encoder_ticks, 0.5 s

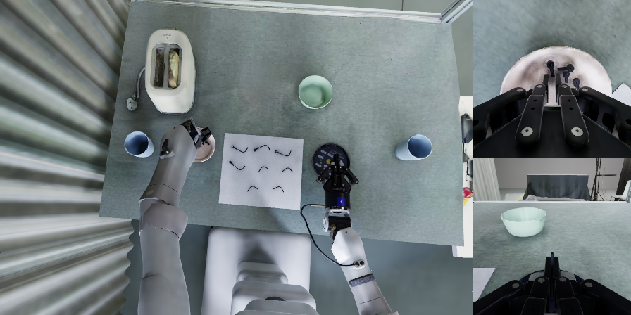R joints -6 -4 24 -71 74 20 -10, 466 -178 60, 99 -2 -17, -2 -100 0, 4. L joints -66 15 -116 -24 54 29 -45, 490 279 18, 4 -5 -100, 56 -83 6, 11. Camera 298 130 1049, 15 1 -99, 6 -100 0
1985,2006,2323,1236,2891,2276,1931,4,1294,2215,729,1773,2667,2374,1534,11

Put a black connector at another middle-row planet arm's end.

1985,2006,2323,1236,2891,2276,1931,0,1295,2210,727,1779,2665,2375,1531,0
